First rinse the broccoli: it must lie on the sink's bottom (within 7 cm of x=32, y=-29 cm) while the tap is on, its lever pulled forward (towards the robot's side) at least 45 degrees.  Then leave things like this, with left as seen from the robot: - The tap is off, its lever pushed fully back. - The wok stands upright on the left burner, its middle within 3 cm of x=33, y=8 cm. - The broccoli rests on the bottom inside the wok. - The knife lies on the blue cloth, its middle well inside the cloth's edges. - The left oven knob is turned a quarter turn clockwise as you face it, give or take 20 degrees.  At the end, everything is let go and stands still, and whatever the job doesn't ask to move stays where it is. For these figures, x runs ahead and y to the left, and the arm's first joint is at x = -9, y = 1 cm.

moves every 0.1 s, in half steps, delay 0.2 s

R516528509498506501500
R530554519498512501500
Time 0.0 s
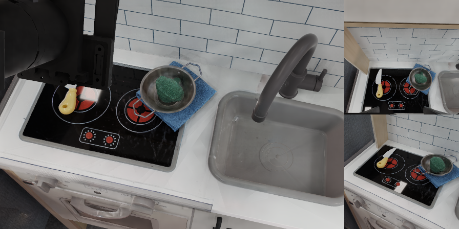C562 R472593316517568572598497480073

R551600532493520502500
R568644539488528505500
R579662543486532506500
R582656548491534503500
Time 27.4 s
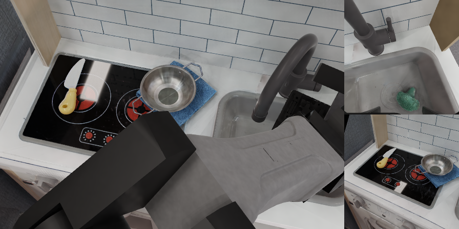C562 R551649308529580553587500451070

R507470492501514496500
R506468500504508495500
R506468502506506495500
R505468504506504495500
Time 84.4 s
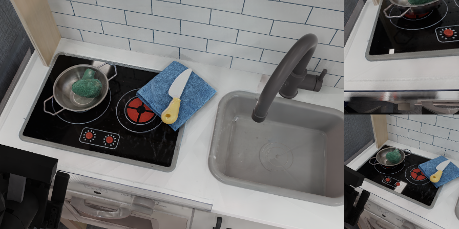C562 R439667300505562578597516481068

R526504491489506453500
R526502491487504452500
R525500493490504451500
R525496495490504451500
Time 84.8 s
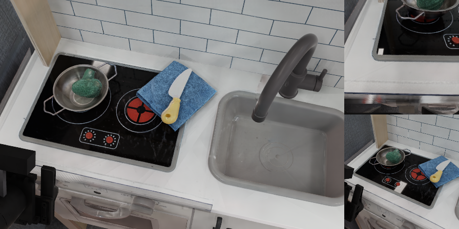C562 R439668301516563576598499480068

R525496493490504451500
R526498491488504450500
R526500489488504450500
R527500485486504450500
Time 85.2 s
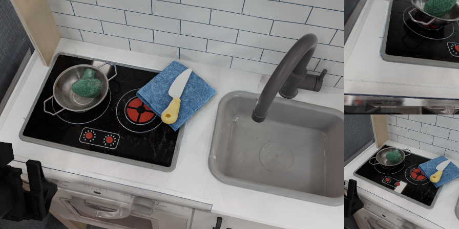C562 R439668302527561574596480480068

R526498489486502450500
R527496494488502448500
R525496495491502460500
R523494492494502471500
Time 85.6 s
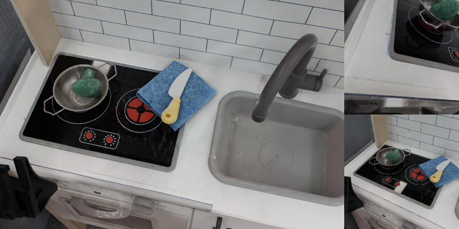C562 R440668302539558572591462481068

R519492491496502480493
R514492494496500484493
R509492497498500487487
R506492500499498489487
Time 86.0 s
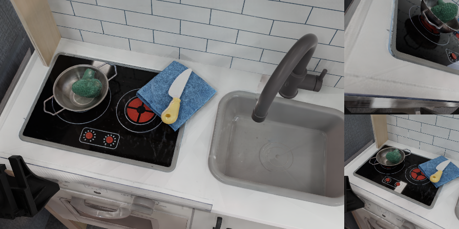C562 R443669301546556570586453481060

R504494499498498491487
R502496499499498496488
R500498500499500498487
R504496499501500496491
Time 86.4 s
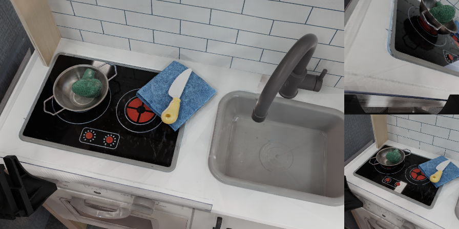C562 R443668301547554569584449482040

R504496499501500496493
R504496499501500496493
R504496499503500511490
R504498499507500525490
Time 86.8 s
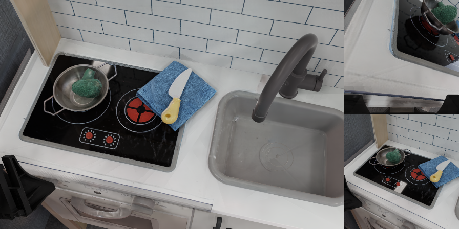C562 R443668301547555569585450483037

R502498499509500538490
R500498500509500547490
R500498500510500549490
R498498499510500549490
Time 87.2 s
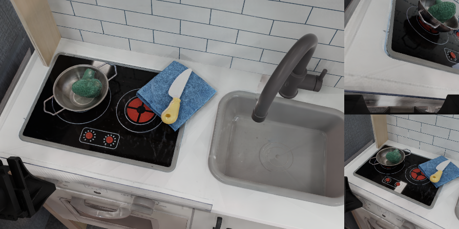C562 R443668301540557571590460481037

R498498499510500549490
R499498498510500551490
R499498498510500551490
R499498498510500551490
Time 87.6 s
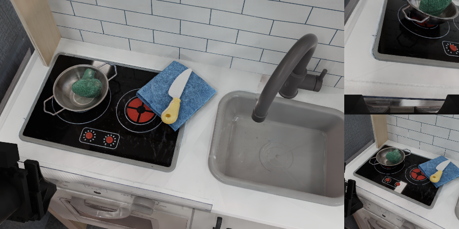C562 R442668301526562574597484480036

R499498498510500551490
R497498497512500552490
R497496497508502536490
R497496497506502523490
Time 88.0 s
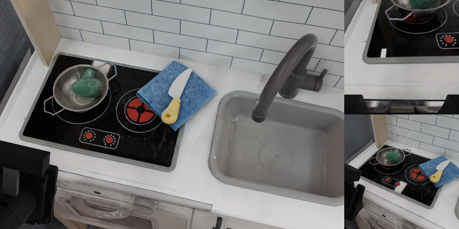C562 R441668301508563578597513480036

R499498498501502511532
R499498498502502509532
R497498497502502509525
R494498498502500509500
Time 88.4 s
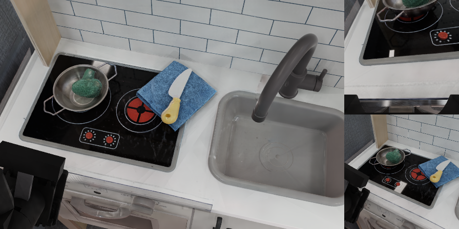C562 R442668301505562578596518479053

R492496500502500509500
R491494503503498509500
R491494503502498507500
R493496504
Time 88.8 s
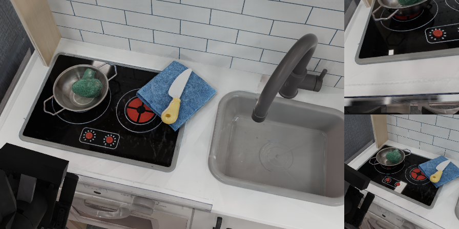C562 R442668300505562578596520478068

R496498501
hold
hold
hold
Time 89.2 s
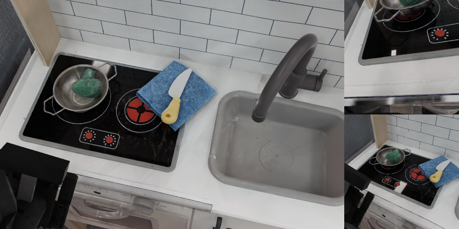C562 R441668300503562579595522479068

hold
R502488499
R506476493498500499500
R505466489494498498500
R506468481489498495500
R501466477484500489500
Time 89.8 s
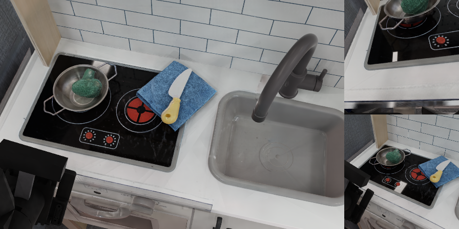C562 R441664302502560580595524480068

R497464476480500484500
R490450478477500479500
R491452468470504474500
R488434465468506467500
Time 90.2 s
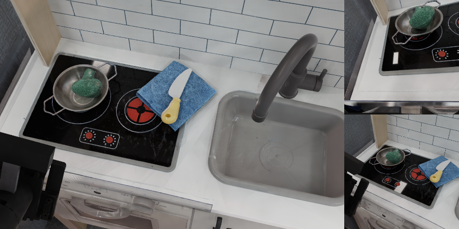C562 R439654301501560580596522482068

R489428455462506461500
R502448452463508464500
R521476450466510467500
R538512449471512472500
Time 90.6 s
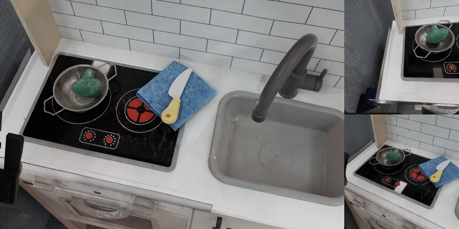C562 R431638301504565576598512484068

R535522458477508479500
R524514476488506486500
R513504491495504490500
R507500498498502493500
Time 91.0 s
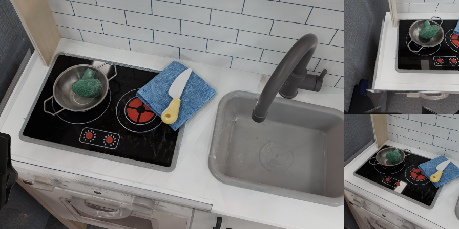C562 R433637296514573567598500480068

R504498501
R501498502
R501498504
hold
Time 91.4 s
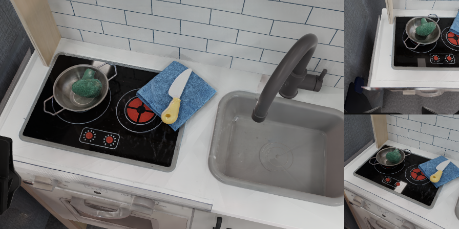C562 R434637295516573566598497479068

hold
hold
hold
hold
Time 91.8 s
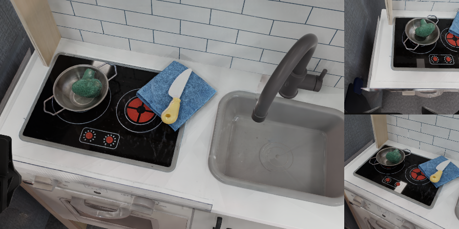C562 R435637295517573566598496479068

hold
hold
hold
hold
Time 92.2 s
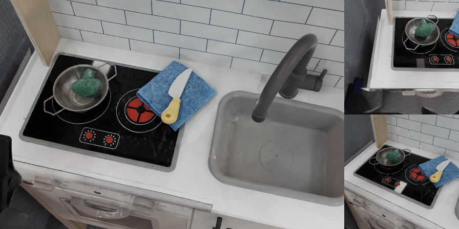C562 R435637295517573566598496479068

hold
hold
hold
hold
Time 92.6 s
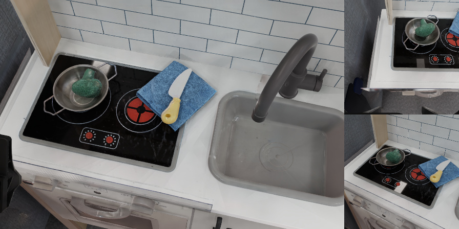C562 R435637295517573566598496479068

hold
hold
hold
hold
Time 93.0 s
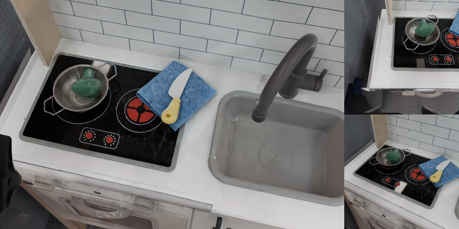C562 R435637295517573566598496479068

done
